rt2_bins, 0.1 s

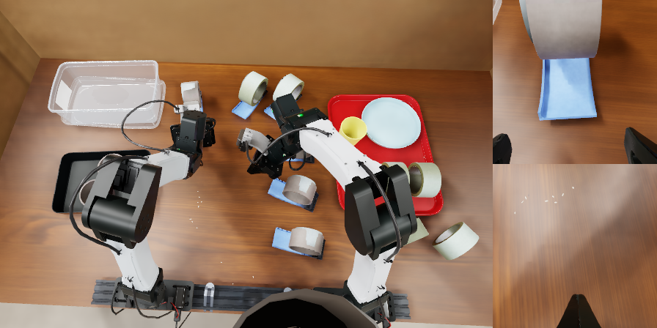R 315 16 123, -18 61 -77, 93 -16 -34, 0. L 472 194 67, 77 14 -62, 18 -98 0, 72. Camera 0 13 908, 39 2 -92, 5 -100 0

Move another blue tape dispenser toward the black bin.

0 128 128 128 128 128 128 254 128 128 128 128 128 128 58
